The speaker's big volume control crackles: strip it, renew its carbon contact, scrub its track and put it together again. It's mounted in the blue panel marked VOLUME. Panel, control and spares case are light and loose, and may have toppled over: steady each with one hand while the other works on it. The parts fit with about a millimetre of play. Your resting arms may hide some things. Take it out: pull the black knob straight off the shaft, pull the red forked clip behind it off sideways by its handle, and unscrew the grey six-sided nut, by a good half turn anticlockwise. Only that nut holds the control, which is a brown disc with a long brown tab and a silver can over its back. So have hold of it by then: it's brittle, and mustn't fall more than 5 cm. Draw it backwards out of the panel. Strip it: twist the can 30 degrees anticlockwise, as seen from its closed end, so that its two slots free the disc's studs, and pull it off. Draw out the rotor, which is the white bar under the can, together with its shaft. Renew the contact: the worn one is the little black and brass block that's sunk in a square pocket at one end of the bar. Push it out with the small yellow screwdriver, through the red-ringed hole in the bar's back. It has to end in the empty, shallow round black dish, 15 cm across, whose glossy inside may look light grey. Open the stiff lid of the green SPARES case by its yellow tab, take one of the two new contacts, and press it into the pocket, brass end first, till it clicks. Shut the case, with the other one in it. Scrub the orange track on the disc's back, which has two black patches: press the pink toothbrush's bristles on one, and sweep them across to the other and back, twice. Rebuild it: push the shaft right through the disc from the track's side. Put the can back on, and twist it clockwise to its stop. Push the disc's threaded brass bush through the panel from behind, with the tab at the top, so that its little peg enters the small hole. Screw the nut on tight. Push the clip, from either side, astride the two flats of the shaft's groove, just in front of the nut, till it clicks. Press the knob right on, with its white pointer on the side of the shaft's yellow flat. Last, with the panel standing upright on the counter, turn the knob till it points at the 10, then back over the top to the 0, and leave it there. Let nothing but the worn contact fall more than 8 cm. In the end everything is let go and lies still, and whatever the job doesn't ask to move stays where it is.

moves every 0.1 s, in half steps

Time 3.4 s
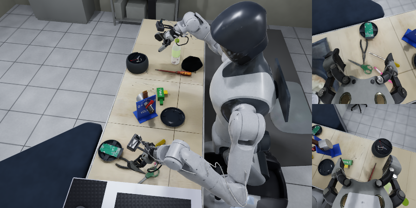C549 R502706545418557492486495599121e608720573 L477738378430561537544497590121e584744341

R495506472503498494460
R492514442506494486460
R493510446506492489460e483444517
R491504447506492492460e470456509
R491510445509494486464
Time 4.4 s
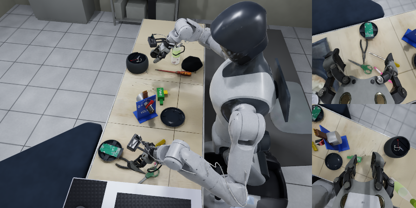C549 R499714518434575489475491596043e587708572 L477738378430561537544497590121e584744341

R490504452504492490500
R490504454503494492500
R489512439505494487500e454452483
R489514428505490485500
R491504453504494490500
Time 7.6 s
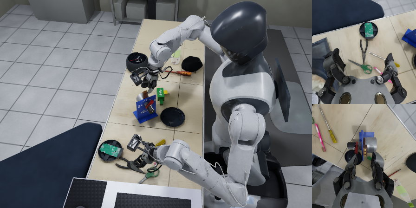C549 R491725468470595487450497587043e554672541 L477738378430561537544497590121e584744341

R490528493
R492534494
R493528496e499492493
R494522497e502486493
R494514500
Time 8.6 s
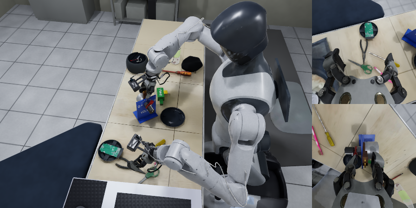C549 R488733466471595486450497587043e553672539 L477738378430561537544497590121e584744341

R499510499e503488494
R499504501
hold
R500500500501500501460
R500500500501500501460
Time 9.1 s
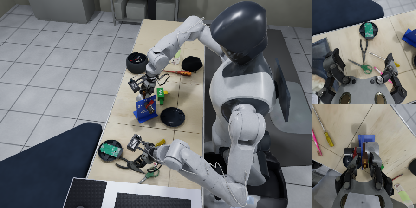C549 R488734466470595487451496587022e553671538 L477738378430561537544497590121e584744341

R500500500500500500471
R501500499500500500486
R501500499500500500486
R501502499500500500486
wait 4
R497478503
R493456504500502500490
R467454520499510501490 Le509474469
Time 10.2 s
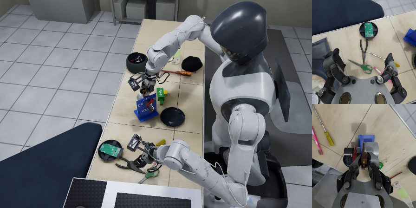C549 R487731467471595488452496587015e553669537 L477738378429560537544497590121e584744340

R443462533498514504490 Le512466461
R451476533500512503490 L503504497
R453482531500512500490 L503504500
R445482535500514500490
R435482542499518501490e491490473 Le506474475
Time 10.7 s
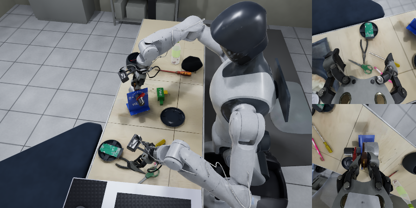C549 R474726475470595491462497592015e552669533 L477738378429561537544497590121e585739335

R458488526499512501490e496488479 Le508470470
R455488529500510503490 L501504499
R445488535501512501490 L501504501
R451490536501514501490
R473512518499508501490 L498474516500504503460e490478484
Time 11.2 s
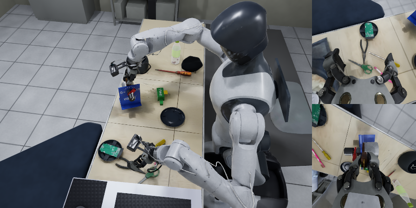C549 R463725483468595494471496596015e549669528 L477737378430561537545497589114e586736332

R486532508 L496448531498506507460e476468478
R490528507500502500490 L497454525497506508460
R493508507 L498454527498506507463
R494494503 L496444531500506508475
R497494503e503484494 L495432538498508510488e466460482
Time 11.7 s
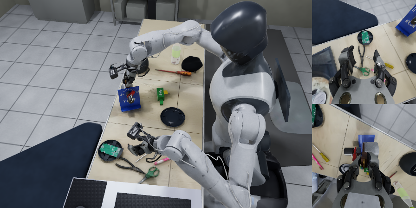C549 R462731483469595494472497596015e548671528 L476724386428556540549501587053e579730329

R497494503e504484493 L498458524498506507500e479464481
R496490504 L497458523497506508500
R496490501 L498448532498508507500
R497492500 L496434540498510510500
R496490501 L498458524498506507500
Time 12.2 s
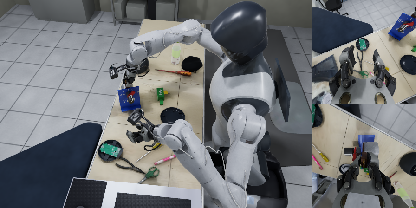C549 R462731484469595495472496596015e549669527 L475711393427552544554506584052e572722326

R496490501 L496464528500508508500e482474492
R496492501 L495458544500512511500e473472498
R496492501 L493448548498514513500
R496492501e503486494 L495466530500510508500
R497492503e504486493 L495472538500512511500
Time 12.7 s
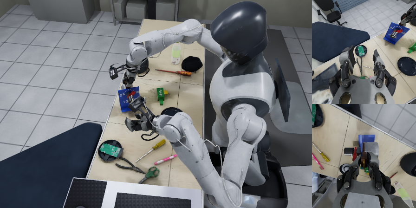C549 R462731483469595494472497596015e549669527 L474702402427545551561511578052e566718327

R496488504 L493472556500520514500
R496490501 L494470555501520516500
R497492500 L492478555502520517500
R497492500 L491484566502524520500
R497492500 L495494547503516511500
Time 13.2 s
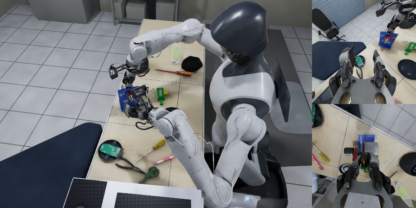C549 R462731484469595495472496596015e549668526 L472696417432534565573521565052e559721332

R497492500 L495500547503518511500
R497492500 L491502563502526520500
R497494500 L493518571505528520500
R499496501 L493528568505526520500
L495526541504516510500
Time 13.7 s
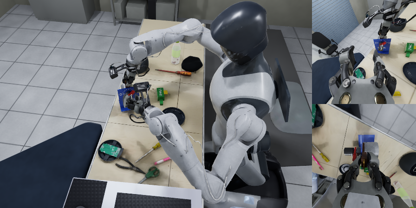C549 R462730484468595495472496596015e549668526 L470698433443521579580533550052e557727338

Re503488494 L496536537504514507500
Re503488492 L495544544505518514500
R499496501 L496552545504518510500
L495558535504516507500
L495562532504516507500
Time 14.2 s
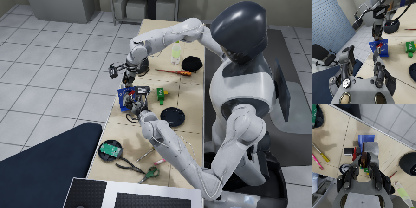C549 R462730483468595494472496596015e550666525 L469708443454511588583541538052e557733343

L495572532504516507500
L498546521503510503500
L498550516503508500500
L498558518504512504500
L498578524503512503500
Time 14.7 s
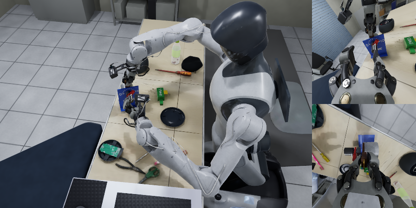C549 R461729484468595494472496596015e550666525 L468722449463506593585544530052e557738348

L498548516501506501500
L500548514501508501500
L500558517504512504500
L498572518501510501500
L498548513501506501500
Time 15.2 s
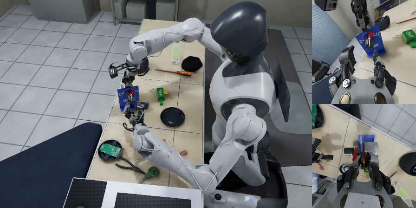C549 R461729484468595494472496596015e550666525 L468736453471503596585546524052e557740352

L497536511501506501500
L497536511503506503500
L500536511501506501500
Re502490493 L500528508e489494505
Re502490493 L498520507501504501500
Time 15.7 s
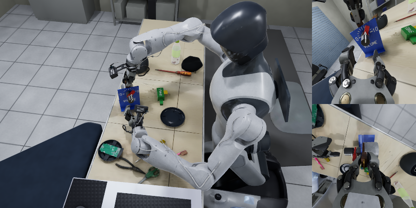C549 R462730483468595494472497596015e550665525 L468744455475501597586547521052e555740355

R497498503 L500518506
L497518503
L500512506501502501500
L500512506
L500512506500504500500
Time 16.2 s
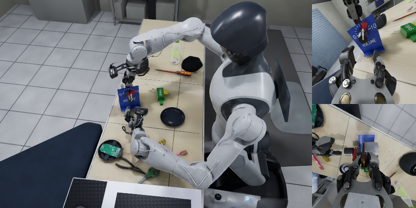C549 R462729484468595494472496596015e550665525 L467748456477500597586548520052e554740356

L500512506
L499506501
L501502501
hold
hold
R498508504
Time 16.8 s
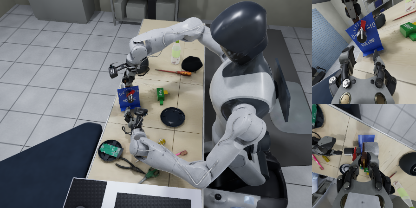C549 R461729484468594494472496596015e550665525 L467749456478500598586547519052e553740357

R497514506
R500518506
R500516503
R500510503
R501510501
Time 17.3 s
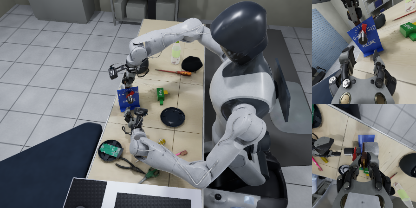C549 R461732484468594494472496596015e550666525 L467749456478500598586548519052e553740357

R501512501
R501516501
R501512501
R501506501
R501502501499500499514
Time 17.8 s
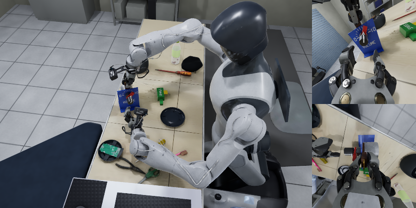C549 R461734485468594494472496596016e549667525 L467749456478500598586548519052e553740357

R501502501499500499510
R503504500499502499507
R504506499
R504506499
R506506497
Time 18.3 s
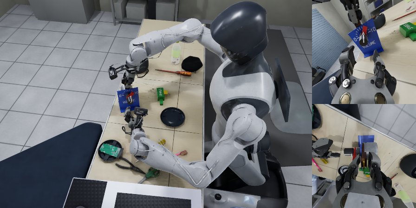C549 R460733485467594494473497596024e549667525 L467749456478500598586548519052e553740357

R506506497500500497476
R504506499500500497476
R506506500500500497486
R506506500500500497486
R504506499500500497486
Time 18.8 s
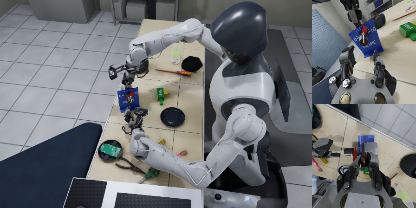C549 R460733485467594494473497596015e549667525 L467749456478500598586548519052e553740357

R504506499
R504506499
R506506500
R506506500
R504506499
R504506499
R504506499
R504506499
R504506499
R504506499
R504506499
R504504499
R504504499
R503504500
R503504500 L495498524504498499500
R504504499 L490494548509494497500
R504504499 L492496555506496497500
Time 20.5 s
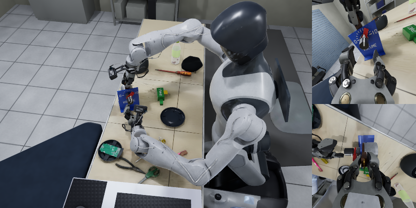C549 R460733485468594494473497596015e549667525 L466748462476497597586546522052e552741361

R503504500 L492498546
R503504500 L488498536
R504504499 L489498535
R503504500 L491500528
R503504500 L492500524
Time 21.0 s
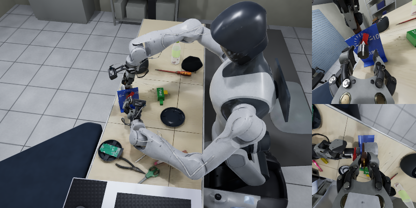C549 R460733485468594494473497596015e549667525 L464747471476497597586546523052e549742368

R504504499 L494500511
R503504500 L497500503
R503504500 L497502500500500500460
R504504499 L497502500500500500460
R503504500 L499502501500500500461
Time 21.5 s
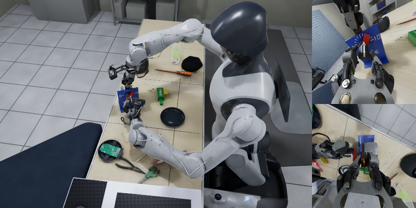C549 R460733485468594494473497596015e549667525 L463747472476496597586546523034e548742369

R503504500 L501502501500500500466
R504504499 L501502501500500500466
R503504500 L501502501500500497466
R503504500 L501502501492498530490
R503504500 L500502500483498560490
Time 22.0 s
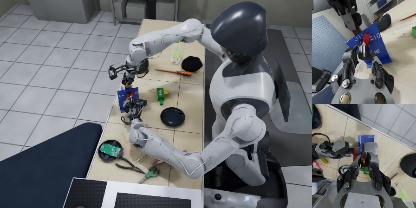C549 R460733485468594494473497596015e549667525 L463747472475496597577560522034e548741368

R503504500 L503502500478498570490
R503504500 L500502500478498570490
R503504500 L503502500478498570490
R503504500 L500502500478498570490
R503504500 L503502492488498539490
